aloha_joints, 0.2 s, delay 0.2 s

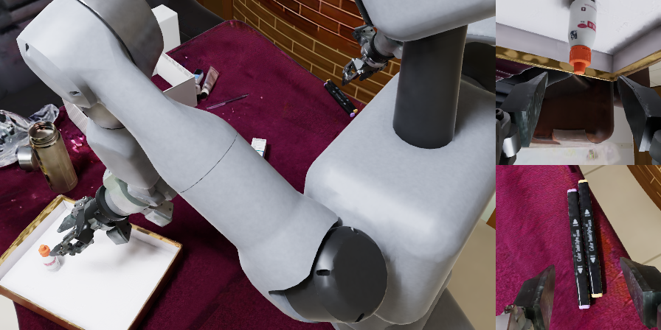R joints -140 29 102 132 130 -37 61, 311 -488 94, 42 -22 -88, -47 -88 0, 52. L joints 108 82 -46 -120 -15 41 30, 510 293 95, 59 44 -68, -60 80 0, 53. Camera -109 495 899, 41 -53 -74, -79 -61 0
[1.888, 1.425, -0.802, -2.090, -0.268, 0.713, 0.527, 0.60, -2.443, 0.507, 1.789, 2.311, 2.275, -0.648, 1.059, 0.59]

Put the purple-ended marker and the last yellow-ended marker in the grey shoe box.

[1.888, 1.425, -0.802, -2.090, -0.268, 0.713, 0.527, 0.60, -2.449, 0.485, 1.760, 2.285, 2.245, -0.632, 1.032, 0.60]
